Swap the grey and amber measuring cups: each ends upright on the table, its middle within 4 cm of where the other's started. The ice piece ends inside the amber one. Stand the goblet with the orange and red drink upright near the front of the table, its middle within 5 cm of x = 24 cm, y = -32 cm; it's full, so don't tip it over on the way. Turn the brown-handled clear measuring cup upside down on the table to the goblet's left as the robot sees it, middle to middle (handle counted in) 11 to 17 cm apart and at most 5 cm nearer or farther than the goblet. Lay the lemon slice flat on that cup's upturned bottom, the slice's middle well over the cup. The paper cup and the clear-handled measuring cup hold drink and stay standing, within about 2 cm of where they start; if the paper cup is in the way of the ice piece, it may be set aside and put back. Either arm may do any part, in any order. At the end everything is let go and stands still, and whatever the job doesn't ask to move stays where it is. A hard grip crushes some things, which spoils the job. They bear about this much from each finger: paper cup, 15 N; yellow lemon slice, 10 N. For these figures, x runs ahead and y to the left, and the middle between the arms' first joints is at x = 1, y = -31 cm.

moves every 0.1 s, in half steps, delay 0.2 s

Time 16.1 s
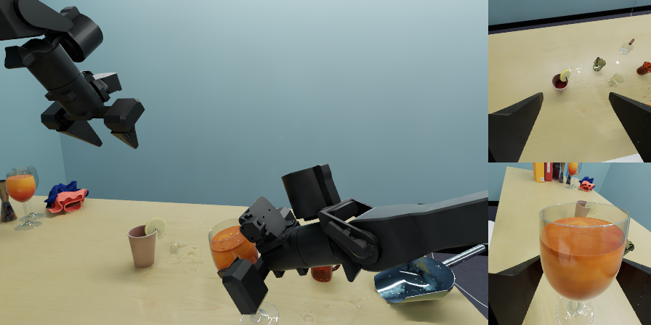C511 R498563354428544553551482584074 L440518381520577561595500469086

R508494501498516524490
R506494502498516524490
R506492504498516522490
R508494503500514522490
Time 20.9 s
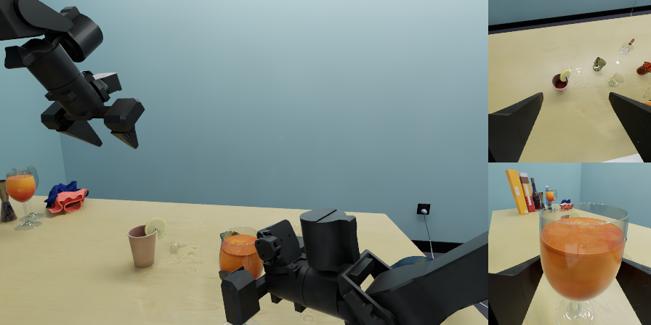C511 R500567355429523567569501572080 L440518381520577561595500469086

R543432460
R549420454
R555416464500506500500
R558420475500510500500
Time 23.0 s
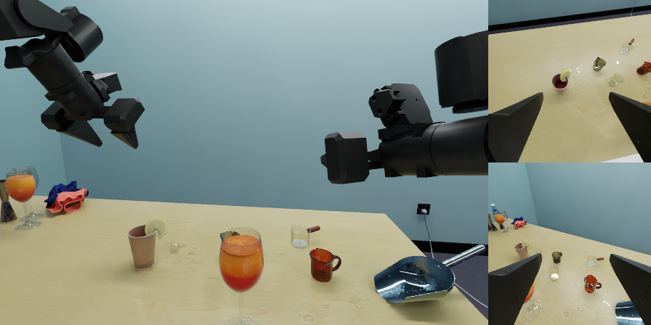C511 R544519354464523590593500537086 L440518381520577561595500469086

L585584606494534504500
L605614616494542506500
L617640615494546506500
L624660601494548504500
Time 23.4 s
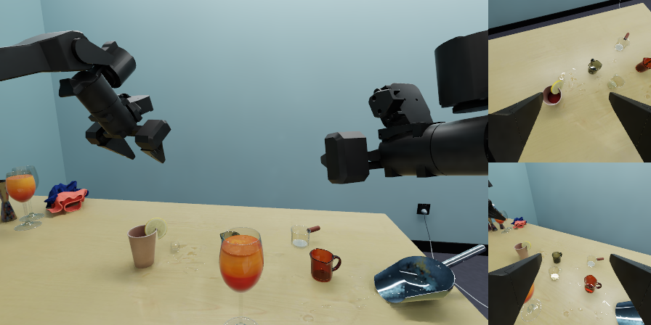C511 R544519354464523590593500537086 L452531397529579554588501453086

L621670581496546504500
L611666557498544502500
L591654535498538502500
L566620519498528500500
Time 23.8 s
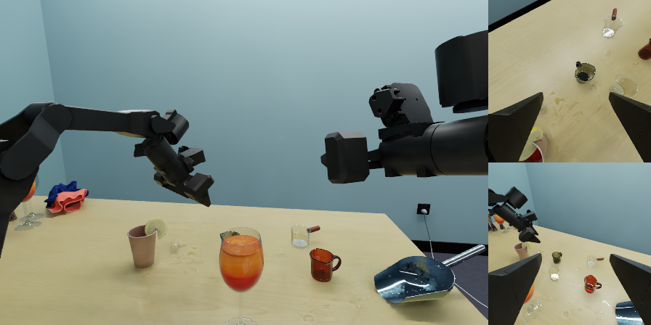C511 R544519354464523590593500537086 L476564415542582540568500427086

L539576507498518500500
L516528503500508500500
L502504502
hold
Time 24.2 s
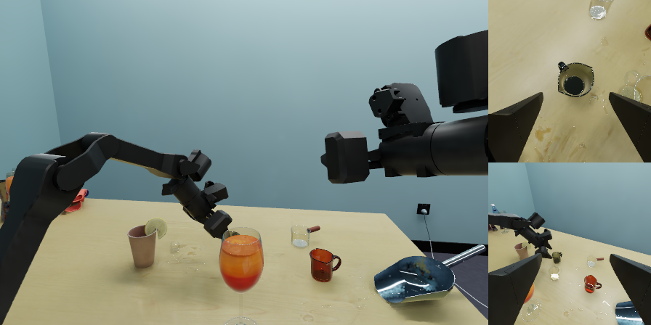C511 R544519354464523590593500537086 L487585418548582530554499416086

hold
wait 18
L515522511
L540564527500502500500
L550578528
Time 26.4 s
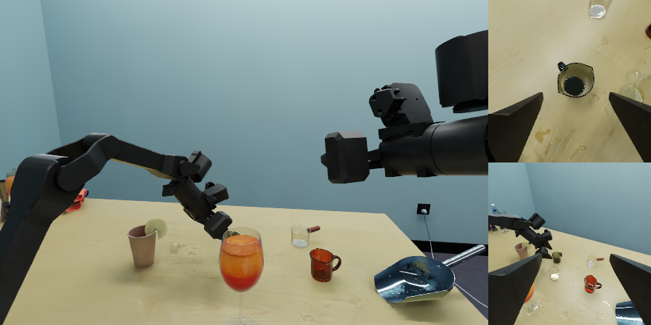C511 R544518354464523590593500537086 L488585418548582530554499416086

L529546516
L508508505
hold
hold
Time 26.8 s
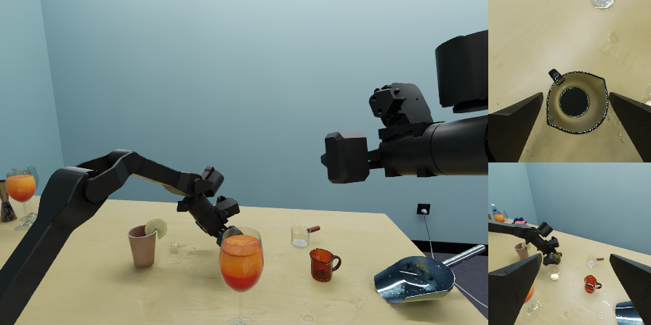C511 R544518354464523590593500537086 L495596422548582530553499415086

hold
hold
L500498500500500500460
L500500500500500500460
L500498500500500500470
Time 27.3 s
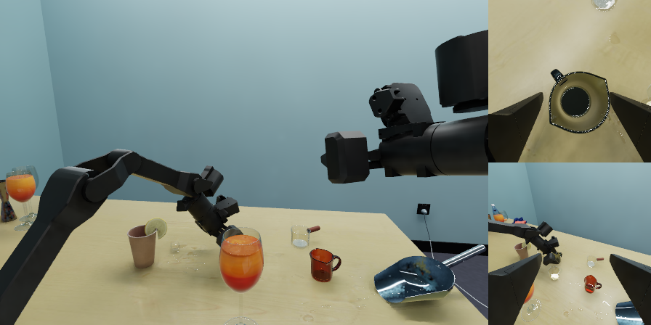C511 R544518354464523590593500537086 L494596422548582530553499415079

L500502500500500500491
L510476495500498500494
L521448490500498500494
L539436485500496500494
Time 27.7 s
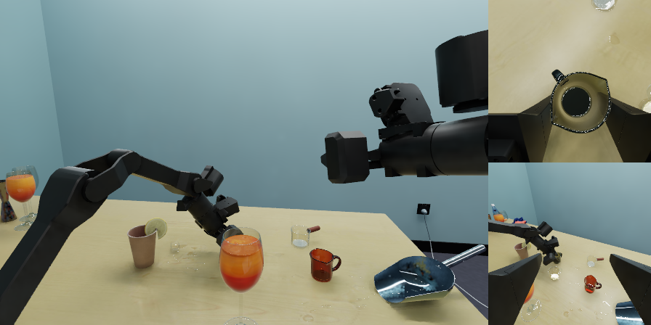C511 R544518354464523591593500537086 L495596422548582530553500415048

L551446480500494498504
L533472487
L512490497
hold
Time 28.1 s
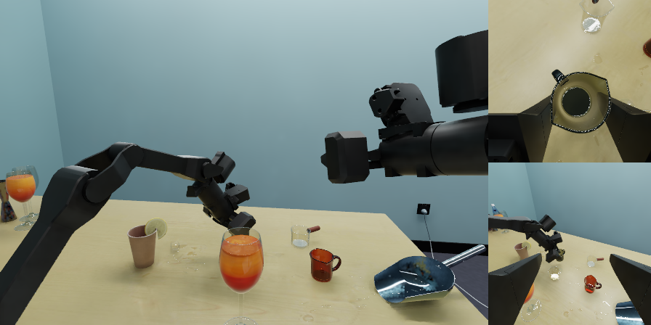C511 R544518354464523591593500537086 L503585419548582531556499417048

hold
hold
hold
hold
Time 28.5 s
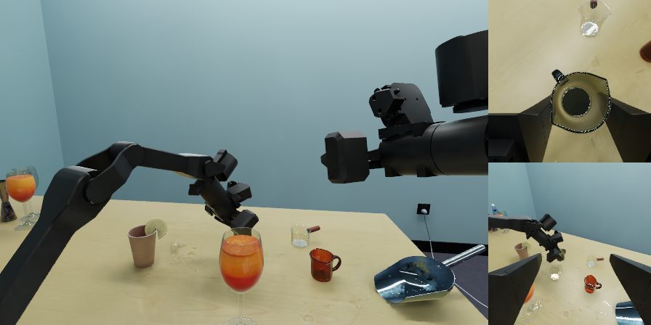C511 R544518354464523591593500537086 L503585419548582532556499417048

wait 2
L516506497500496500500
L549518488498488502500
L588530475498478500500
L611536463498474498500
L603532462500474496500
L570524470500482498500
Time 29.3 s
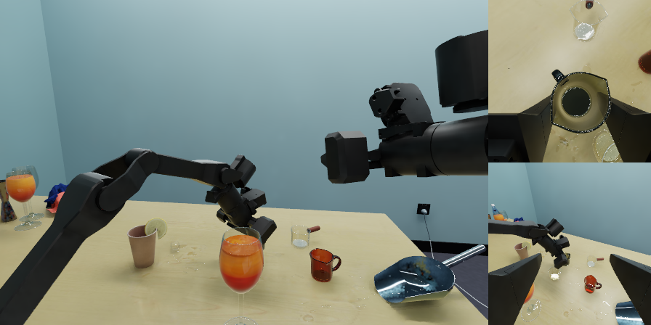C511 R544518354464523591593500537086 L515589416543583536564500423048

L529510488500492498500
L504500502
hold
hold
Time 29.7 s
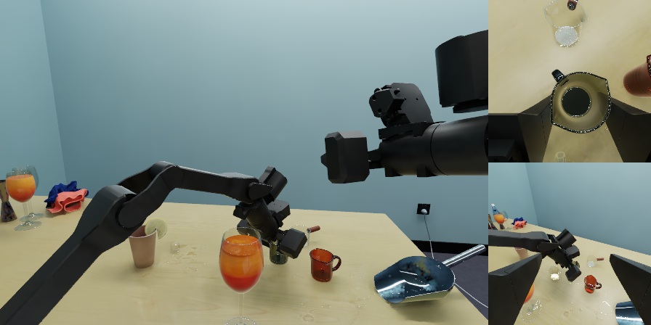C511 R544518354464523591593500537086 L527593411540582540572499430048

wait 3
L500504500
L500508498
L500506498
L500506500
L500506502
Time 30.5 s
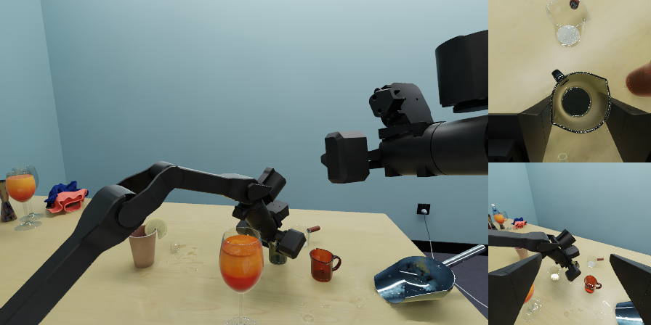C511 R544518354464523591593500537086 L526594411540582540572499430048

L502508500
L500508500
L500510500
L500512500
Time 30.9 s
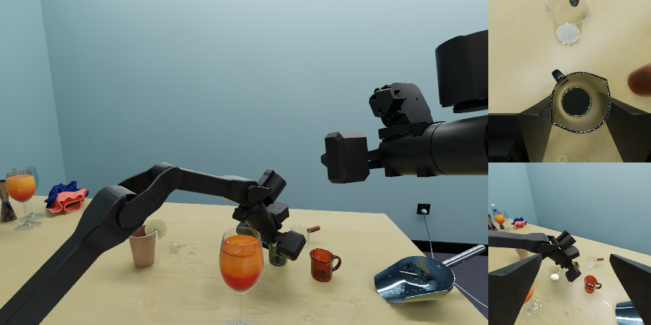C511 R544518354464523591593500537086 L527595411540582540572499430048

L500506500
L500510498
L500500500
hold
